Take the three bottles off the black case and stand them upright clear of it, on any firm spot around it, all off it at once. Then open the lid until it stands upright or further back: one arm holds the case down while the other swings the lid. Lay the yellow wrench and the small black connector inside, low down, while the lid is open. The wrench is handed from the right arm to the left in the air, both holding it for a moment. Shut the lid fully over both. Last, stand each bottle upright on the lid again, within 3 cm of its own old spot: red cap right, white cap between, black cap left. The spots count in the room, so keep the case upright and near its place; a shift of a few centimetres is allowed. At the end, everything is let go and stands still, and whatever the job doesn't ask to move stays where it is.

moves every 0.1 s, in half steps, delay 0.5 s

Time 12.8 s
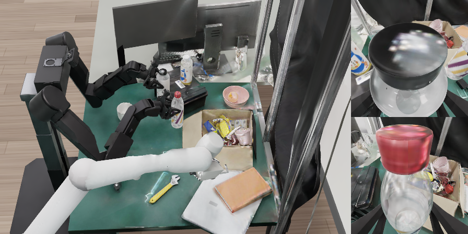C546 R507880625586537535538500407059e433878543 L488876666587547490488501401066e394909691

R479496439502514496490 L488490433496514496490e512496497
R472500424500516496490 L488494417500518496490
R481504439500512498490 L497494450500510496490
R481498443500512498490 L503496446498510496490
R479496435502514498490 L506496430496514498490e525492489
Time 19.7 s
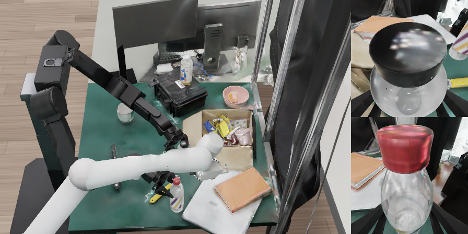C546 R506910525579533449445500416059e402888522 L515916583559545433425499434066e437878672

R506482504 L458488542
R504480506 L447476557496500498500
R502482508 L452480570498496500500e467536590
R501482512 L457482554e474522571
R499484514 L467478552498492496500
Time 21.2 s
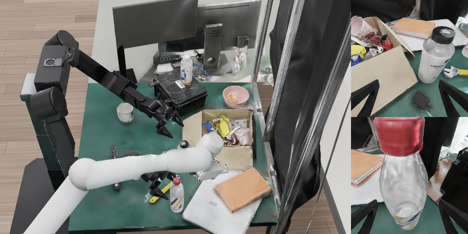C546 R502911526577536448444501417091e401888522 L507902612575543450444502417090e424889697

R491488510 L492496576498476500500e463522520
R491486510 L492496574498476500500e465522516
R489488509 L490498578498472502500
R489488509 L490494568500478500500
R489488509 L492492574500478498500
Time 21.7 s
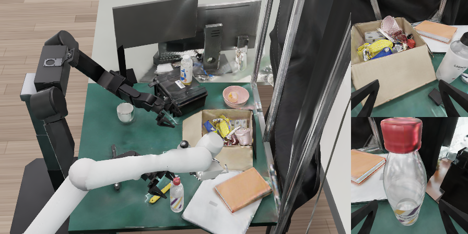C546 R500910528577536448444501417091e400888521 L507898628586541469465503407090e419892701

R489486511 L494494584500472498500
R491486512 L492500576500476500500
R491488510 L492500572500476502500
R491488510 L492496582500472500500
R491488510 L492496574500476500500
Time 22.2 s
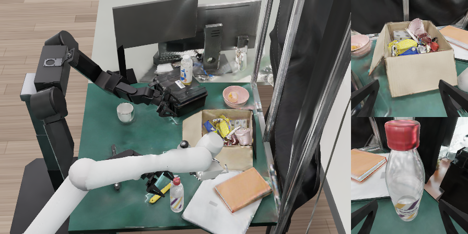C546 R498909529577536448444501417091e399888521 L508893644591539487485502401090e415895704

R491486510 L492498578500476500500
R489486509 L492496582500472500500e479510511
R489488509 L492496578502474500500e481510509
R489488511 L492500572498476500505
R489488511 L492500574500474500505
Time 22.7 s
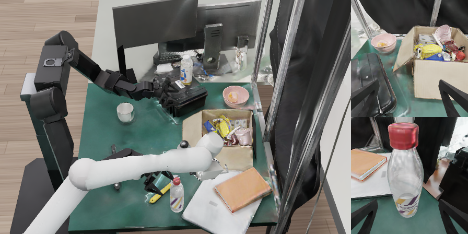C546 R496908530577536448444501417091e399888520 L508890661592537508508502400090e414895706

R491486510 L494500574500474502500
R491486510 L498496576500474500500
R489488509 L500496582502472500500
R491490510 L502492580504474500500
R494490508 L503490556504484500500
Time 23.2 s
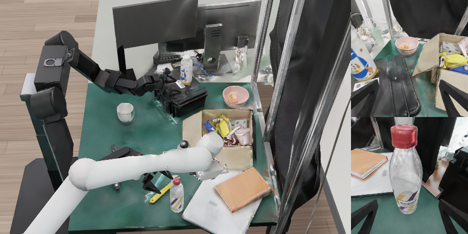C546 R494907532577536448444500417091e398888520 L507885677589535528530500405093e413895708

R494490506e490506501 L503492548502488500500
R494490506e490508503 L501492548502486498500
R494494506 L501490552504484498500
R498488508 L502494544502488500500
R500486508 L502496540502490500500
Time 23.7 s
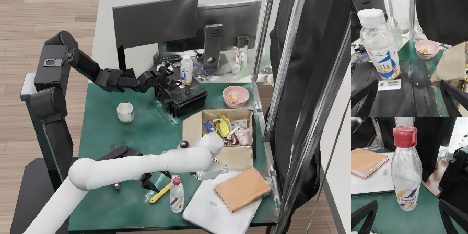C546 R492906533577536448444500417091e398888519 L507883690583535543547499412093e413894708

R500488508 L500496538502490500500
R500488508 L500494536504490500500
R498488508 L500494536502490500500
R498492508e492510508 L502494536502490500500
R498496504e492510508 L500494532504492500500
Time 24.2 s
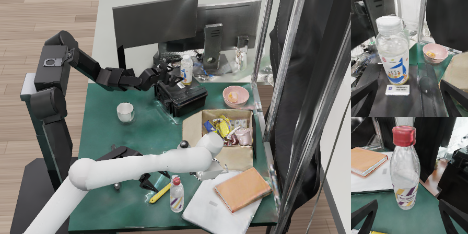C546 R491906533577536448444499417091e397888519 L507882696580534550554498416093e414893709

R498502504 L501496524
L499498522e494502504
L499498520e494502504
L497504516
L497506510
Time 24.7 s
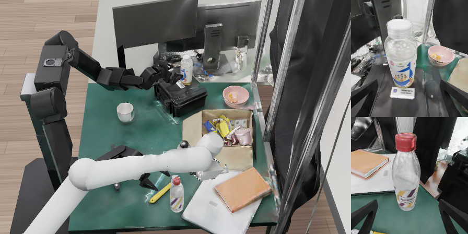C546 R491904533578534448444499417091e396889520 L507881700577534554558498419093e414893709

L500506508
L500506506
L498504506
L498502506
L500500506
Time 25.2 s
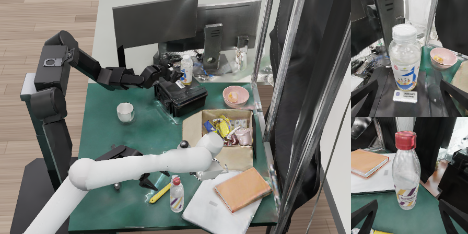C546 R491905534578535448445499417091e396889520 L507880702576533555559499419093e414893710

L500500504
hold
hold
hold
L519512519
L538522538
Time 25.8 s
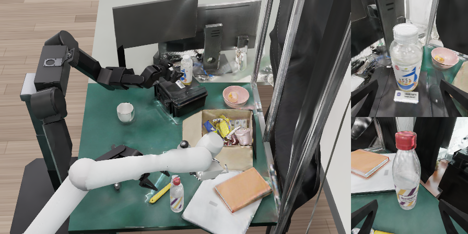C546 R491904534578535448445500417091e396889520 L507880703576533556560499420093e414893710

L547526553
L553516553
L552506541
L546508534
L527506515
L512500503
L506490492498502498460
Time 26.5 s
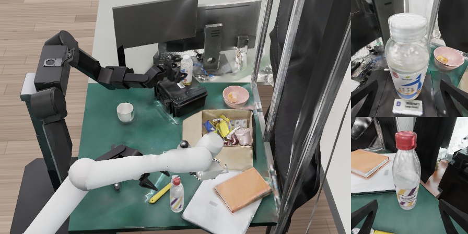C546 R491904534578535448445500417091e396889520 L515887710576534555559500419093e415892711

L506490492498502498460
L507490490498502498460
L504494492498500498466
L504492494498500498466
L504492494498500500467
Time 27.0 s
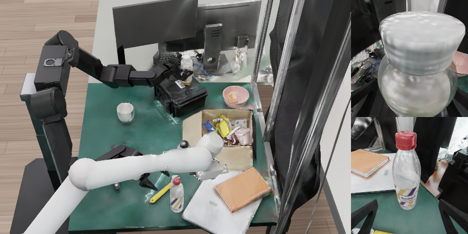C546 R491904534578535448445500417091e396889520 L520889716575534557560501420081e417890711

L504462494
L504430492
L512418463502512494490
L520402429505522488490
L520422417505524488490
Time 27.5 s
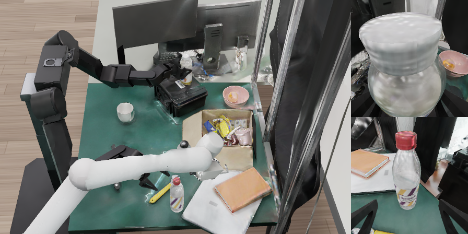C546 R491904534578535448445500417091e396889520 L521888716575534556560500420064e418889711

L518448417505524488490
L517474413500524492490e508508468
L512480431500518494490e505508472
L508480430498518494490
L508480432500520494490
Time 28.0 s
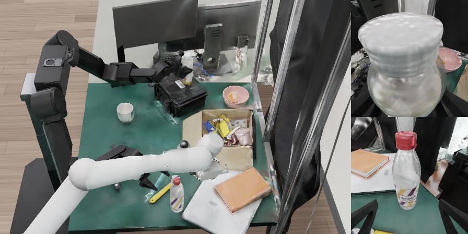C546 R491904534578535448445500417091e396889520 L523879707578537549553501415064e422886710

L510482420500522494490
L508482430500518494490
L504486426498520494490
L502486424500522494490
L501490414500524494490
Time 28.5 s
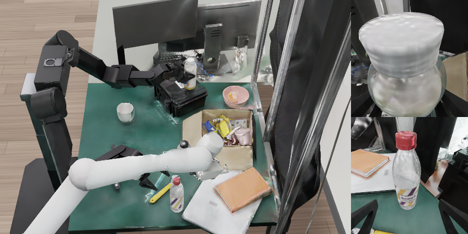C546 R491904534578535448445500417091e396889520 L526878692585537537540501408064e424887705

L498488428498520494490
L484500433498520496490
L471512434500524496490
L464522426500528496490
L471518446500520498490
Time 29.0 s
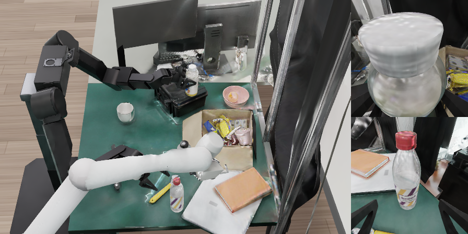C546 R491904534578535448445500417091e396889520 L529879677590536523525501403064e424887702

L464516464500516496490e468528498
L454514464498518494490e458532504
L440526463498520494490
L455522472498514498490
L457520480500514496490
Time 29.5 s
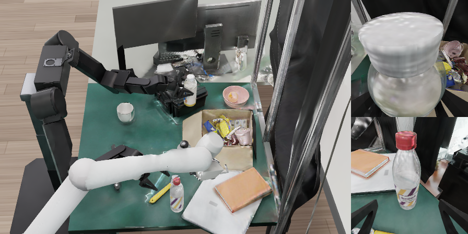C546 R491904534578535448445500417091e396889520 L524885662593537507508500400064e421891700

L453514477500518492490
L437528475500520496490
L449530479500514500490
L457532482500512498490
L459528478498514494490
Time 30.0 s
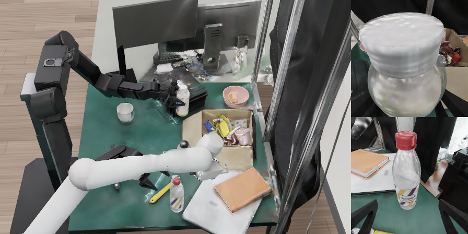C546 R491904534578535448445500417091e396889520 L516892654593536495495499400064e412897701

L457534484500512496490
L467550488500508500490
L482544493
L494540498
L494528500
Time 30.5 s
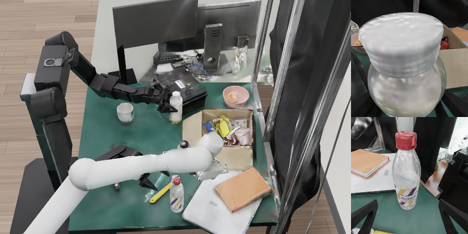C546 R491904534578535448445500417091e396889520 L506900650593534484483499401064e405901704

L492526498
L492522498
L492524498
L492516498
L492514496
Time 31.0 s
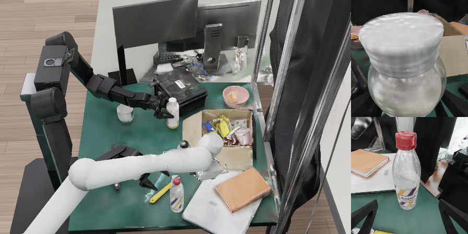C546 R491904534578535448445500417091e396889520 L503911649592535482481500402064e400903705

L492512496
L492516496
L492516496
L492514494
L490508493
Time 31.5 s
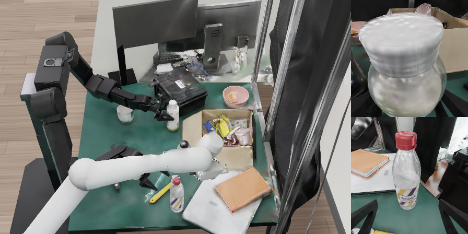C546 R491904534578535448445500417091e396889520 L503915650592535482481500402064e399904705

L490502491
L492498492
L492498492
L492498492
L494496492
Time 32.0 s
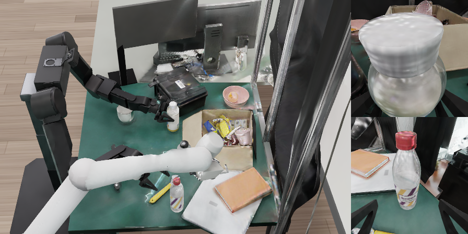C546 R491904534578535448445500417091e396889520 L503918650592535482481500402064e398904705

L494494494
L496492494
L498492494
L500494496
L500498496
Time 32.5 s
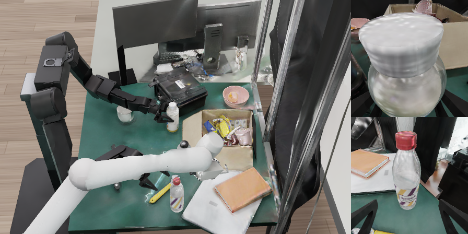C546 R491904534578535448445500417091e396889520 L503919650592535482481500402064e398904705

hold
R498504530500492500496 L498500498500500500529
R495508560500484500500 L500500498500500500529
R495512560500486500500 L500500498500500500525
R491518566502486502491 L500514504502498502507
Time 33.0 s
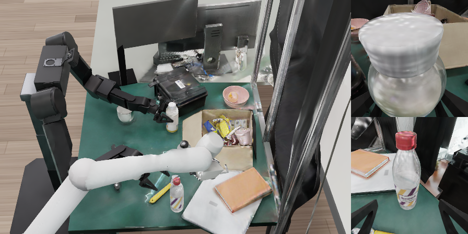C546 R491904534578535448445500417091e396890521 L502918650592535481480500402063e398904705

R490518570500484502491 L500516506
R490520584500480502500 L500512506
R491520562500484502500 L500508504
R489518559500484502493 L488502505
R489516563500484502492 L474498509
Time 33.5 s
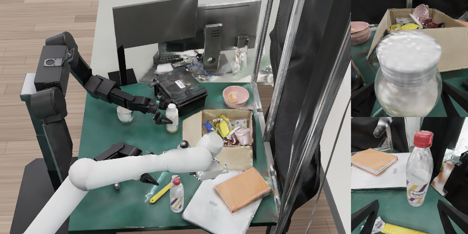C546 R491904543582533454451500413083e396891523 L502916648593532480480499402090e398904705

R488518583500480502500 L462496508
R491516564502486502500 L468496506
R491514560500486502492 L467492514
R493512566498482500492 L459490520
R492516584500478500500 L447488517
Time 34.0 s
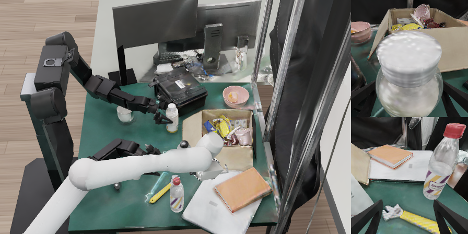C546 R490906556587533464462500408073e397893526 L502916649593533481481500402090e397905705

R493512560502486502500 L459494512
R493510558500486502492 L463490516502500500493
R495510566498482500492e503514524 L459490524502498500493
R496512584500480498500e506516532 L448490529502498498495
R495514556502488500500 L461498524
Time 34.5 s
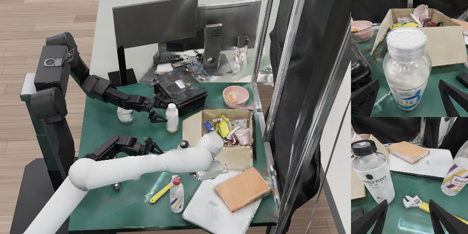C546 R488909574592533478476500403062e398897531 L493914650592534482481499402090e391906707

R493518554500486504493 L464494530500494500470
R497516560498484502492 L462492540500490498470
R498518576498480502500 L451494548500490498483
R499514556498486502500 L464500540502494500500
R499514552498488500493 L470494542502492498473
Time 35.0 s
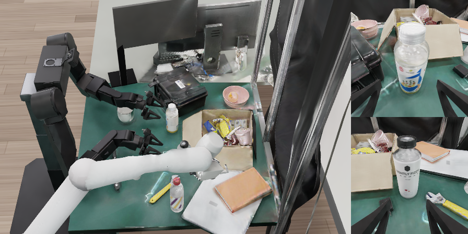C546 R487910590594532491490502401054e400900537 L484913654593534483482499402083e383907711

R499518562498484500493 L469490548502488496472e453500514
R498520580498480502500 L457496556502488498482e441498517
R499514556498486502500 L468502540500492500500
R501514550498488500500 L476496545502490498476
R501518560498484500500 L477492555502486496476
